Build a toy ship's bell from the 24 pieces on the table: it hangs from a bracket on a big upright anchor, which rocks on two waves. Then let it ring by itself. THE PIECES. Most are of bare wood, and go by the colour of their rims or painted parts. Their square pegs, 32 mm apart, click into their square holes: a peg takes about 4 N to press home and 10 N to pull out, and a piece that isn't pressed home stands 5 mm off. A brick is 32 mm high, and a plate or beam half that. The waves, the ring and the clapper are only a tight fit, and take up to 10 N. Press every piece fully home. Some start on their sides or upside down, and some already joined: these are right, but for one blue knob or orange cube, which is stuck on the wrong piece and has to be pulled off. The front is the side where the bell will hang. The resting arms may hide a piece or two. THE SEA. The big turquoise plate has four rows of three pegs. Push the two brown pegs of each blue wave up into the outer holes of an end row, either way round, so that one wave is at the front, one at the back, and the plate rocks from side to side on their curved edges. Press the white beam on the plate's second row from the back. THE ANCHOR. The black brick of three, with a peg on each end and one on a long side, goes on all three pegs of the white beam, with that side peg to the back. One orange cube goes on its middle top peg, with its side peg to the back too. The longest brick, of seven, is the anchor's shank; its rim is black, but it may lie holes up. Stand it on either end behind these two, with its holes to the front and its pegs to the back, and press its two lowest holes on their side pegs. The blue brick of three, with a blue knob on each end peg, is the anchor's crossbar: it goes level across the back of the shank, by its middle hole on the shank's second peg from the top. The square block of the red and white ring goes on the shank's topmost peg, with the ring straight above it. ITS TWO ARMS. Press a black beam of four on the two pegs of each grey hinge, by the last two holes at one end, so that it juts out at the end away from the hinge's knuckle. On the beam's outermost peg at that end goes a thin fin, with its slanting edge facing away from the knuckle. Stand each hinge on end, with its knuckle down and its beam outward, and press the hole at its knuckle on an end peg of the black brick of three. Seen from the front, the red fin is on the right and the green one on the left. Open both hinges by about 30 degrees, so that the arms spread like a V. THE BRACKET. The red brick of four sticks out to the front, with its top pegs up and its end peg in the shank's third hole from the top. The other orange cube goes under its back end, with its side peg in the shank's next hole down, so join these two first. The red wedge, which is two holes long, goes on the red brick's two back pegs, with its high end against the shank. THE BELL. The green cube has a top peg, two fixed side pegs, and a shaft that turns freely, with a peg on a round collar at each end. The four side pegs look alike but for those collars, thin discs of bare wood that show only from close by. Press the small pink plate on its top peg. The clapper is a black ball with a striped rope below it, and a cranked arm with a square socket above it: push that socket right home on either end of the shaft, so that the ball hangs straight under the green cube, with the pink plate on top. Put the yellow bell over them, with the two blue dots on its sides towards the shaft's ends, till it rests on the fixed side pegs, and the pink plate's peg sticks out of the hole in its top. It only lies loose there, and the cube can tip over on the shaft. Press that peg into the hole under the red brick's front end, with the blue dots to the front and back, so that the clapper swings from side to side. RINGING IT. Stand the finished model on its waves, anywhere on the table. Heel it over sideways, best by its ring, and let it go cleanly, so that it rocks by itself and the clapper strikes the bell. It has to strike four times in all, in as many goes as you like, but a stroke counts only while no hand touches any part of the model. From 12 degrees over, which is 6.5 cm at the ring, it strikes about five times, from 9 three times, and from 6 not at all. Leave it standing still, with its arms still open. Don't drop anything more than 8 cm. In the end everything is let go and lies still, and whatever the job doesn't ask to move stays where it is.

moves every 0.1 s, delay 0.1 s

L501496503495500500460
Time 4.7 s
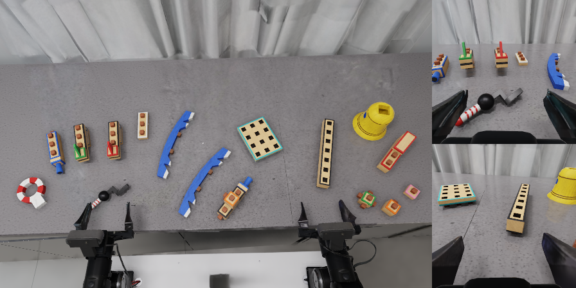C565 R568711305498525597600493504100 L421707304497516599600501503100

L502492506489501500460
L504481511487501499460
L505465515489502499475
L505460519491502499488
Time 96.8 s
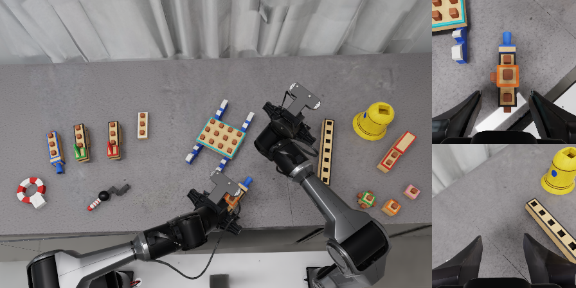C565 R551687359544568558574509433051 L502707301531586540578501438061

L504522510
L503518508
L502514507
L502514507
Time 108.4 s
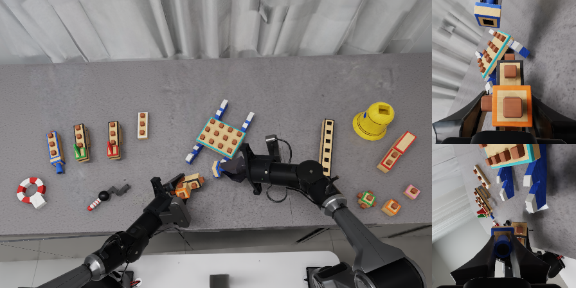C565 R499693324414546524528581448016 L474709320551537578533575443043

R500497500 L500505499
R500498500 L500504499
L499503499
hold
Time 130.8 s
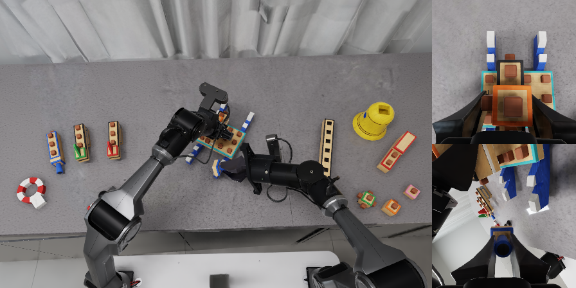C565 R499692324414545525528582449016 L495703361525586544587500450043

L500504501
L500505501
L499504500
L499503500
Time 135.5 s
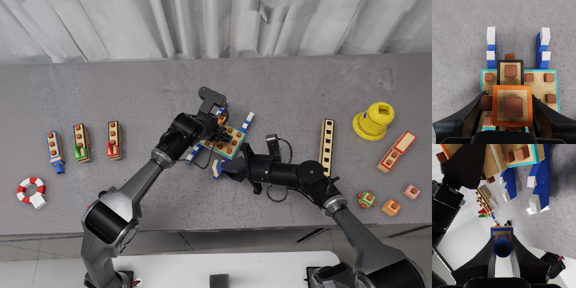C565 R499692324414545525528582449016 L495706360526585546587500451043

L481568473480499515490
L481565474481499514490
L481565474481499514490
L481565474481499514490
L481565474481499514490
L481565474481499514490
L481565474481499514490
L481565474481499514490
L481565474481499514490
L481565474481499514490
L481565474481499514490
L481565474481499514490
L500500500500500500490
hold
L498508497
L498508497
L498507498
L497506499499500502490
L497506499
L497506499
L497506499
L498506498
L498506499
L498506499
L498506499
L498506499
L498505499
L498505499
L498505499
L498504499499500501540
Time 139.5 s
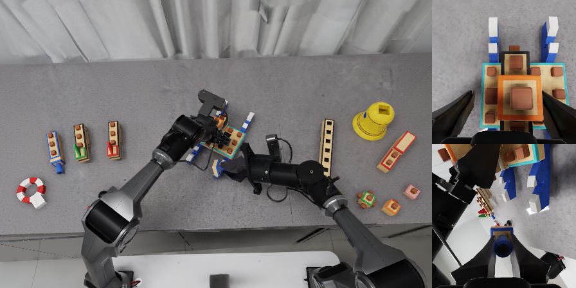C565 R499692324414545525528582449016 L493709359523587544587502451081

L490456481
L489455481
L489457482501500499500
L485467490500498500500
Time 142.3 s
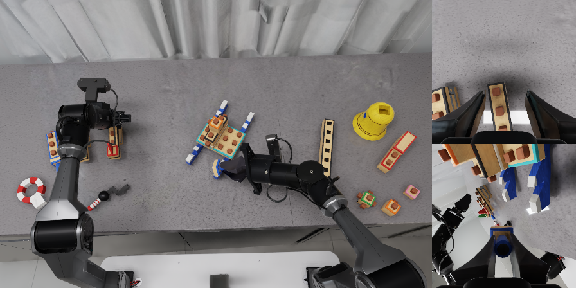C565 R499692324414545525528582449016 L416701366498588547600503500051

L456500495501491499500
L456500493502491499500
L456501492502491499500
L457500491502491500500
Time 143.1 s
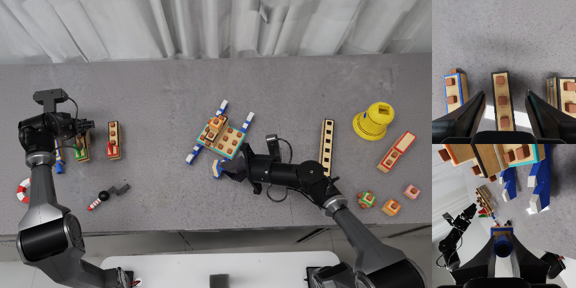C565 R499692324414545525528582449016 L388703359488588546598503519051

L462500485502491500500
L466500486502492500500
L473499490502494500500
L479500493502495499500
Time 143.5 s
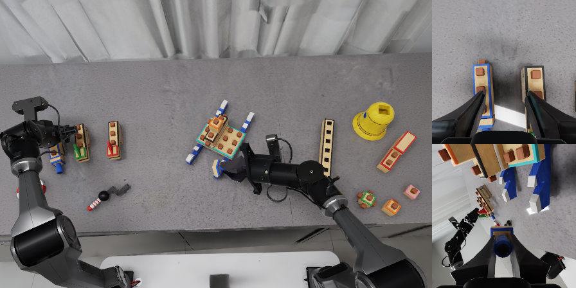C565 R499692324414545525528582449016 L376705354484588544596503528051

L482501495502495499500
L485503496502496499500
L487504497502496499500
L489504498501497499500
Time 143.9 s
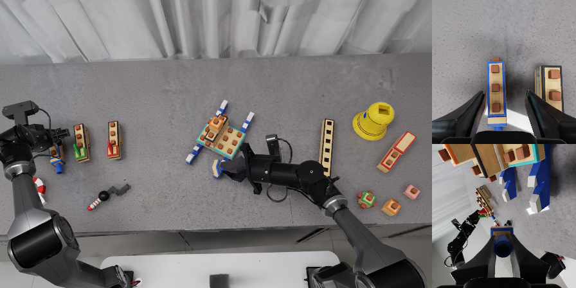C565 R499692324414545525528582449016 L371705352482588544595503532051

L490503499501497499500
L490503499501497499500
L489504499501497499500
L491505499
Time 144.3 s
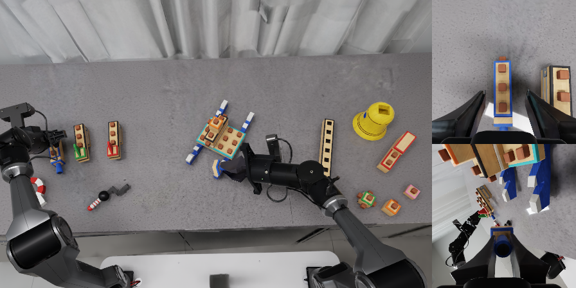C565 R499692324414545525528582449016 L368706351480587544594503535051

L494505500
L496504501
L497503502
L497503502
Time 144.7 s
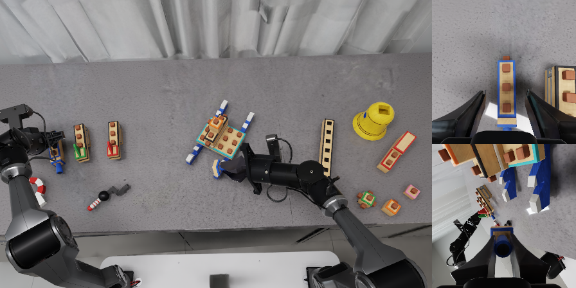C565 R499692324414545525528582449016 L367706350480587544593503535051

L498502501
hold
hold
hold
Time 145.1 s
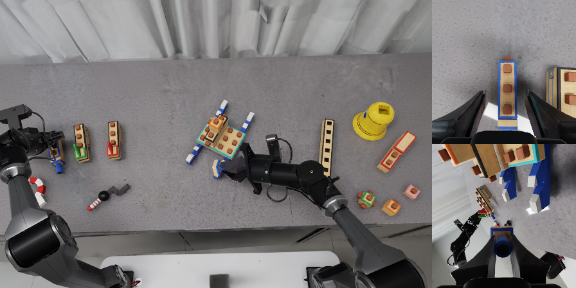C565 R499692324414545525528582449016 L366707350481587544593502536051

hold
L499509507502500499500
L498516512
L498516512502499499500
L498516510
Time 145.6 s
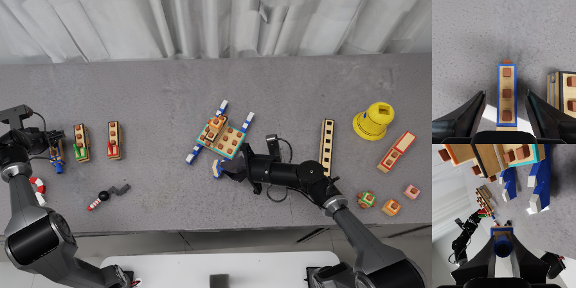C565 R499692324414545525528582449016 L366710353481587546593501537051

L499513509
L499511508
L499510507
L501508506
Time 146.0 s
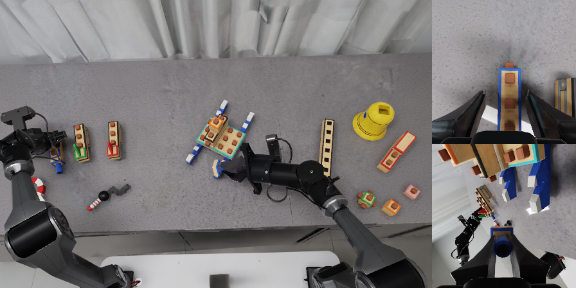C565 R499692324414545525528582449016 L364715355481587546593501538051

L502504505
L502504505
L502504505
L502504506
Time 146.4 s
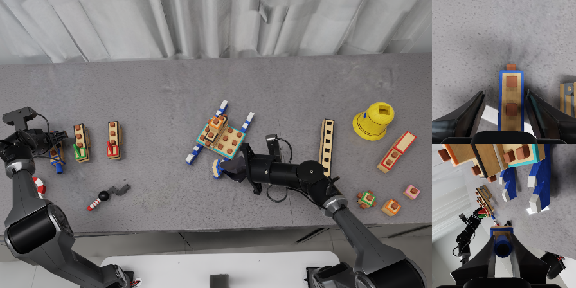C565 R499692324414545525528582449016 L363718356481587546593501538051

L503503505
L504501504
L504499503
L504498503
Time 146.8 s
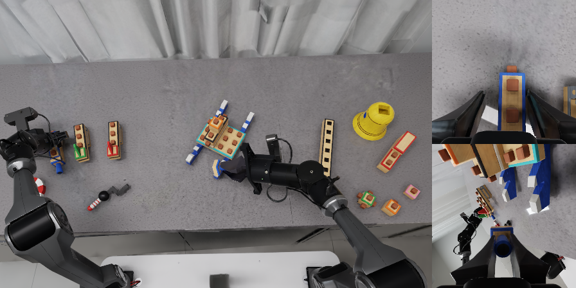C565 R499692324414545525528582449016 L363719357481587546592501538051

L504498502
L504498502
L504497502501501500460
L503497502501501500460
L502497501501501500464
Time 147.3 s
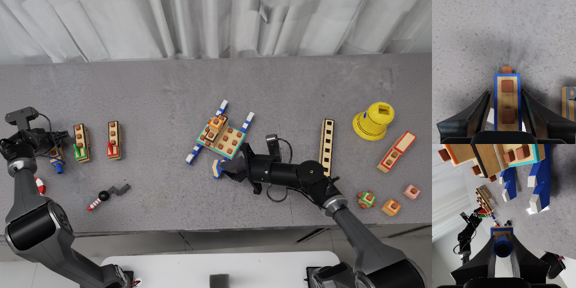C565 R499692324414545525528582449016 L363719357481587546593500538034

L501498500500500500470
L501498500500500500470
L501498500500500500470
L500498500
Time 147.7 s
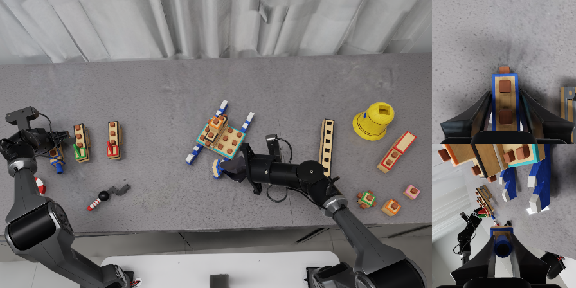C565 R499692324414545525528582449016 L364719357481587546593500537032

hold
hold
hold
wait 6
R499501499495500501490 L501485500501501501490
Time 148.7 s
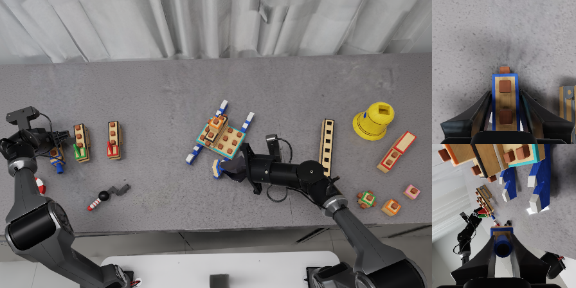C565 R499692324414545525528582449016 L364719357482587546593500537032

R499502498490499501490 L502471501
R499503497488499501490 L506459502504503503490
R499505497487499501490 L510455503506504504490
R500506498488499501490 L512462503506505505490
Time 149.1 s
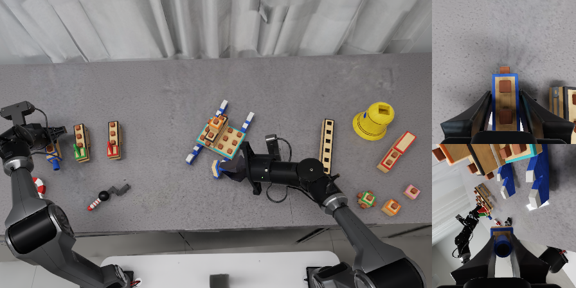C565 R498692323414546522527578443016 L365710358481586548593500536032

R500506498488500501490 L515463503507507505490
R500506498488500501490 L517463503508508506490
R500506498488500501490 L518461503509508506490
R500506498488499501490 L524463504509510506490
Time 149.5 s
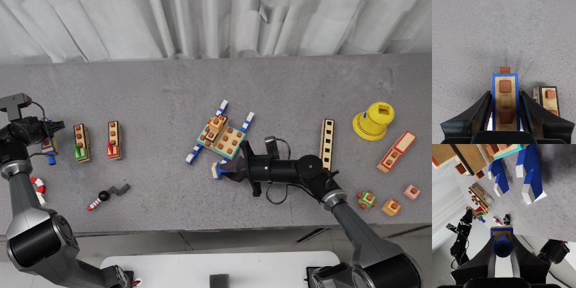C565 R498693323413547516526571435016 L369697358480580556595503530032

R500506498487499500490 L528466504509512506490
R500505498488499500490 L526474503507511505490
R500505498488499501490 L532485503505513504490
R500505498487500501490 L538493504503515504490
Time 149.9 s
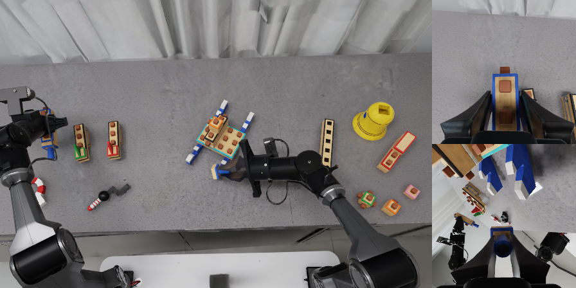C565 R498693322413548510527563427016 L377685358481574565598507519032

R500505498488500501490 L535499504502514503490
R500505498488500501490 L537500504503515503490
R500505498487499501490 L539501503503516503490
R500505498488499501490 L535501503503515503490
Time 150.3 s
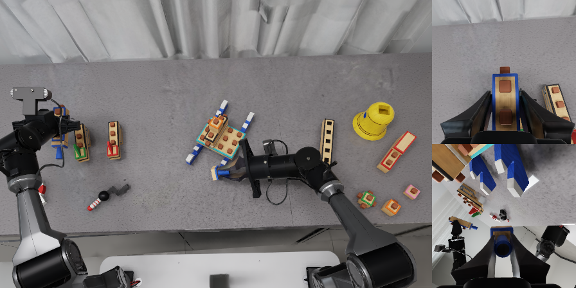C565 R498694321413548505526555421016 L389683358490572569599511503032

R500505497489499501490 L537500503504515503490
R499505497489499501490 L539499502505516504490
R498504497491500501490 L535500502505514503490
R496504497492500501490 L536500501505515503490
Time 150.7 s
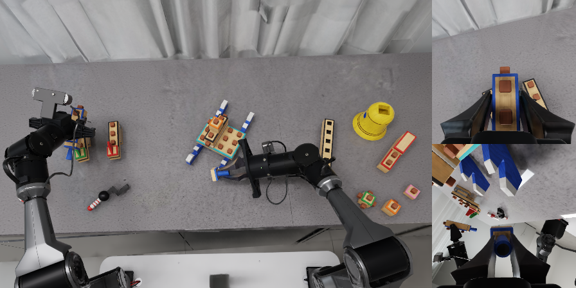C565 R497695321412548500526547416016 L402682356499570571598516485032

R494504497494500501490 L538501499505515503490
R493504497495499501490 L534502500504513502490
R491504498496499501490 L535502498505514502490
R489503499496500501490 L537502497505515502490
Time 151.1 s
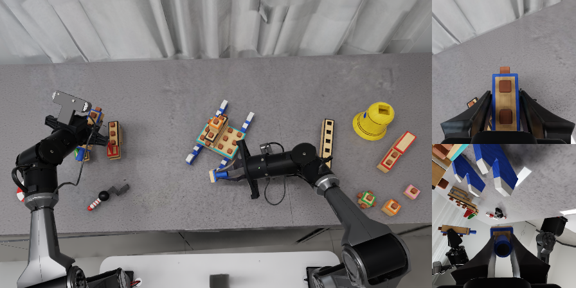C565 R496696320412548497527544414016 L414680354509567574593521470032

R490503499497500501490 L533503498505513502490
R490502500497501501490 L535503496505514502490
R489502500497501501490 L537503494506515502490
R490502501497501501490 L532504495505513501490
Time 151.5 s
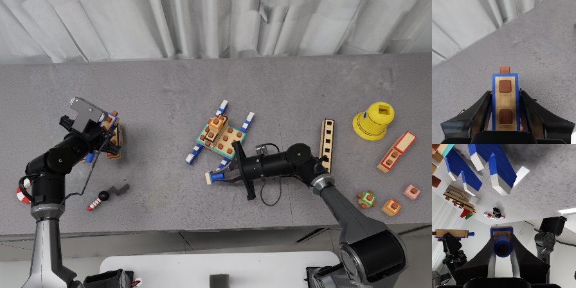C565 R493697319413549496528543414016 L425679350518564575585528455032

R493502501498501501490 L533504493505514501490
R496501501 L535504491505514501490
R498500501 L531504493505512500490
L532505491505513500490
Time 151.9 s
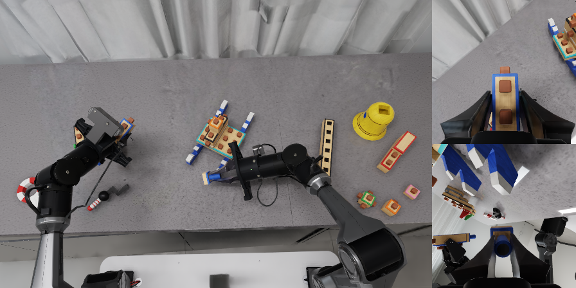C565 R492697319413549496528543414016 L436678345528560575575535443032

L534505489506514500490
L530506492504512500490
L531506489505513500490
L532507486505513500490
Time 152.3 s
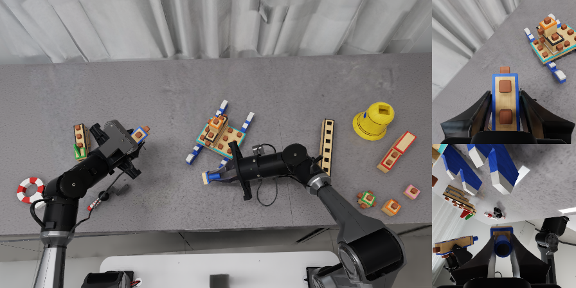C565 R491697319412548496527542414016 L446677339538556573563543435032

L528508489504511499490
L529507487505512499490
L530508484505513499490
L526508488504511499490
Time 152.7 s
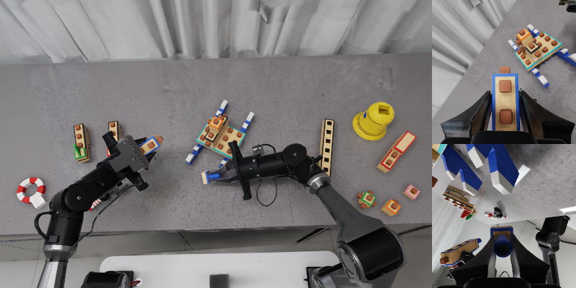C565 R491697320412548496527542413016 L455677332547551571551551430032

L527511486503512500490
L528514483503513500490
L522515488501510499490
L519526493496508499490
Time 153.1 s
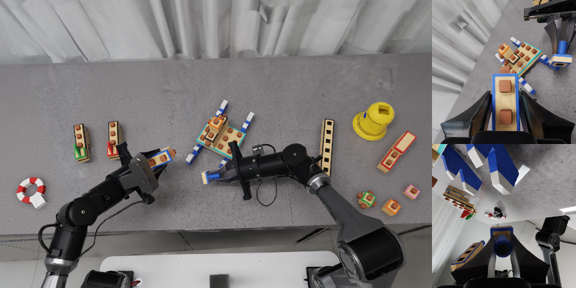C565 R491697320412548496527542413016 L462678324556548568537559428032

L517537496492506499490
L515540498490505499490
L514545497487505499490
L513547498486504500490
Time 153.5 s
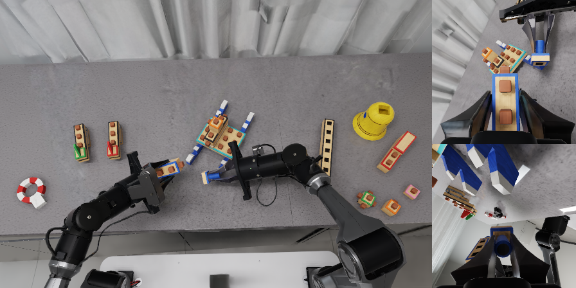C565 R491697320412548496527542413016 L466685320560550562529559425032

L512548498485504500490
L511543499486503499490
L511537499487502499490
L512532498488502499490
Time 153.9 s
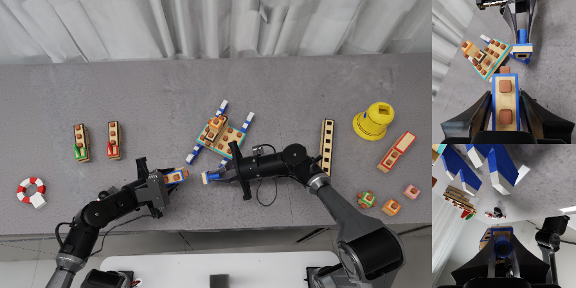C565 R491697319412548496527542413016 L468694318562556555524554419032

L512530498488501499490
L511528498489501498490
L509527498489500498490
L511522499490500498490
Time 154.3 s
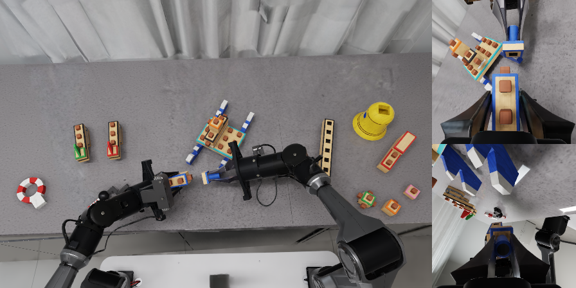C565 R491697319412548496527542413016 L470699317562558552522551417032

L513518500490500498490
L514516501491500498490
L513515502491500498490
L510514502492499499490
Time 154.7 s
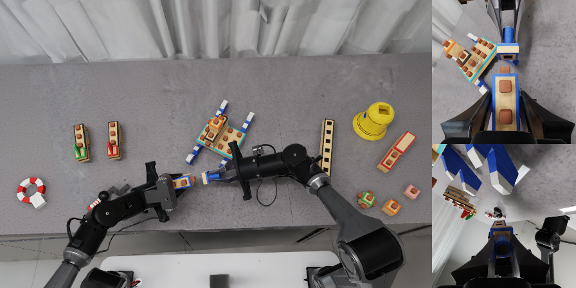C565 R491697319412548496527542413016 L473700316563559551522549416032

L507513503493499499490
L505513503493499499490
L505513503493500499490
L505513503493500499490
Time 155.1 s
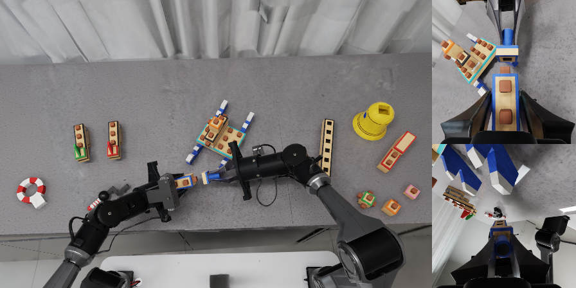C565 R491697319412548496527542413016 L473700316563559551522549415032

L505513503493500499490
L504510501494500499490
L503506500496500499490
L502502499
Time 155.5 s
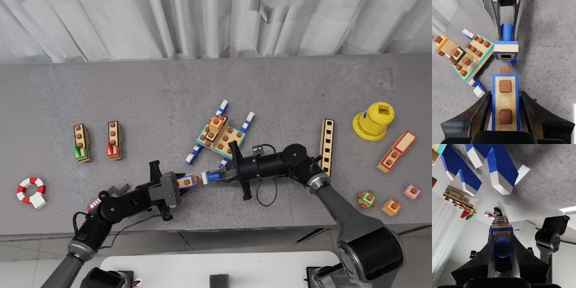C565 R491697319412548496527542413016 L474703317563561548523545413032

L502501499
L501500498
L501500499
hold
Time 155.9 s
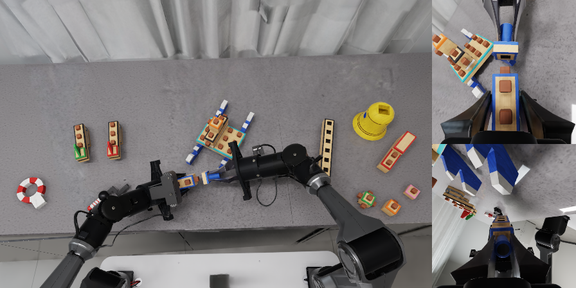C565 R491697319412548496527542413016 L474703317563562547523543413032

hold
hold
hold
R496501500
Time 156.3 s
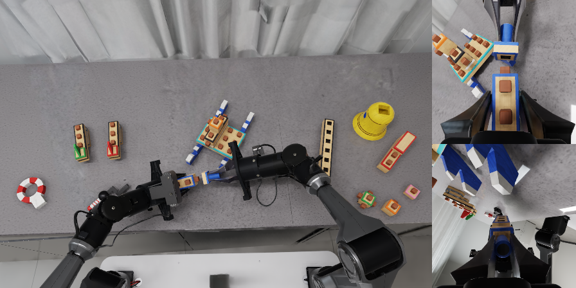C565 R491697319412548496527542413016 L474703317563562547523543413032

R493501501500500499490
R492502501500499499490
R494500503
R496499503
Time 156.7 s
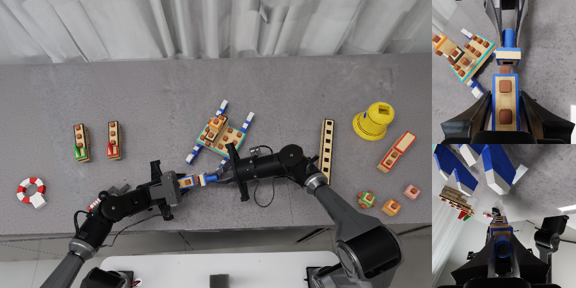C565 R489699319413548494528540413016 L475703317563562547523543413032

R497498503
R498498503
R499497503
R499497504
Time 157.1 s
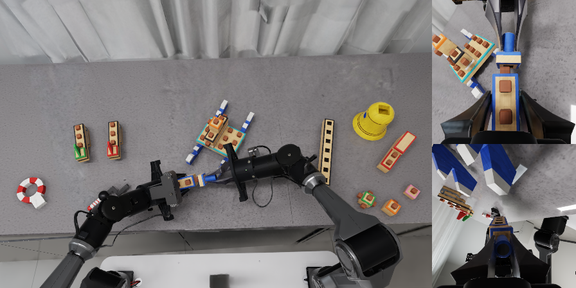C565 R489699318413549494528540413016 L475703317563562547523543413032

R499497504
R499497503
R498498502
R498499501
R497500501
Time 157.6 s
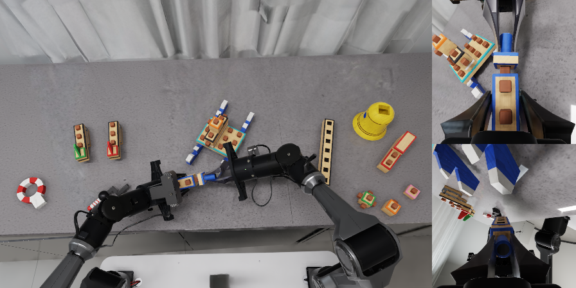C565 R488698319413549495528541413016 L475703317563562547523543413032

R496501500
R497500500
R498500500
hold
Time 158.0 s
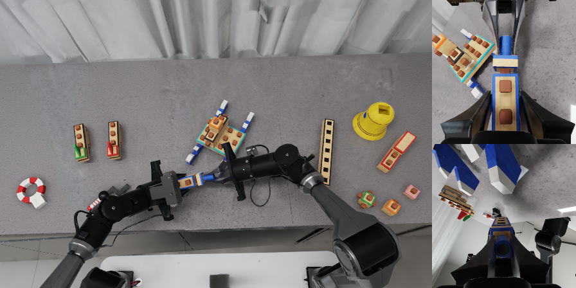C565 R487699319413549495528541413016 L475703317563562547523543413032

hold
R496500497498499500490 L503498499500501499490
R493500494497498500490 L506496497500501498490
R489500491497497500490 L510492495499502496490
R487500488497496501490 L514488493499503494490
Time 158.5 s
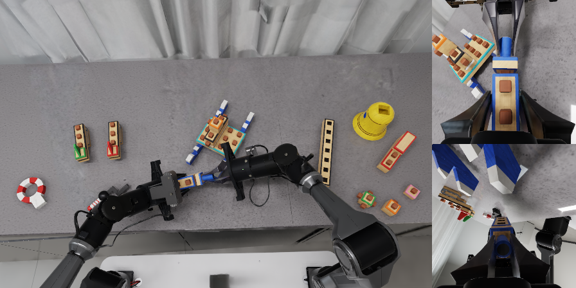C565 R487699319413549494528540413016 L475703317563562547523543413032

R487501487497495501490 L515486491499504494490
R486501486497495501490 L516485491499505493490
R487501486497495501490 L516486491499505493490
R488500486497496501490 L515485492500504494490
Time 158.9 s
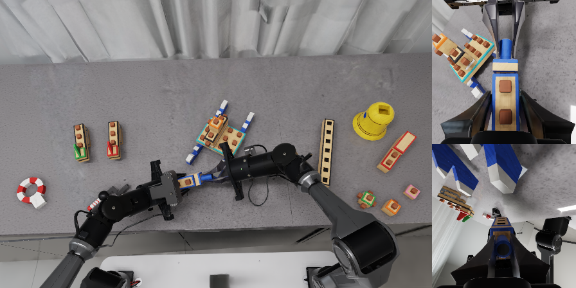C565 R486699319413549494528540413016 L475703317563562547524543413032

R488500485497496501490 L516485491500504494490
R489500486497496501490 L515486492499504494490
R492500489498497501490 L512489493499503495490
R493500491498497501490 L509492495500502496490
R495500493499498501490 L507494496500501497490
R495500493 L507494496499502497490
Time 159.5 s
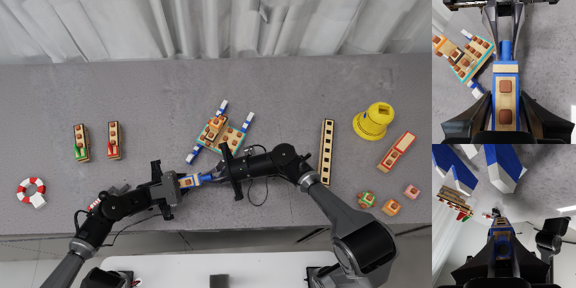C565 R486699319413549494529540413016 L475703317563561547523543413031

R496500495 L506496496499501498490
R498500497499499500490 L503497497
R499500499500500500490 L501499498499500499490
R500499501 L500501499500500500490
R501499501 L499501499
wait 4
R499499499500500500519
R500499499500500500519
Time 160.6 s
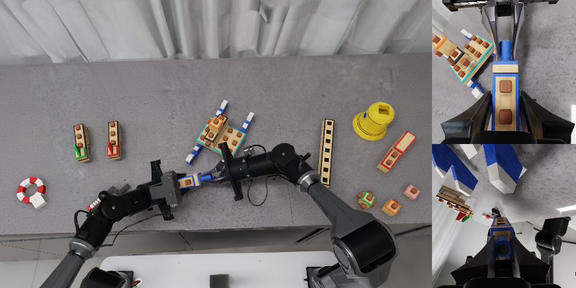C565 R485699319413549494529540413017 L475703317563562547523543413031

R500500499500500500515
hold
hold
hold
